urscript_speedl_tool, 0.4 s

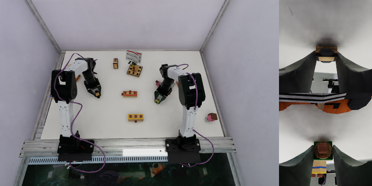R 143 910 449, -15 97 -21, 79 -1 -61, 31. L -271 915 492, 10 97 -22, 90 0 43, 31. Camera 928, 2 88 48, 100 -2 0

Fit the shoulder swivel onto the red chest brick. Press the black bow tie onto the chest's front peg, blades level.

speedl(in_tool([-0.012, 0.000, -0.039, 0.00, 0.03, 0.00]), a=5) # right
rq_move(255) # right
speedl(in_tool([-0.010, 0.001, -0.037, 0.00, 0.01, 0.01]), a=5) # left
rq_move(255) # left
